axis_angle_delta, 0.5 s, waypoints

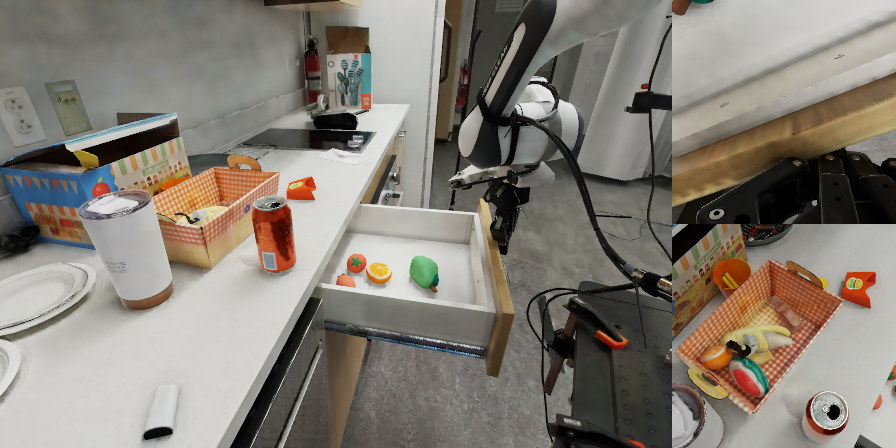R 353 -233 130, -9 1 -100, -11 -99 0, 1. Camera 301 501 547, 49 -73 -47, -84 -54 -3

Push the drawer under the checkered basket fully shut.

position: 9.4 0.9 -0.1; rotation: 0.12 -0.95 0.29 14.9; gripper: 0.0
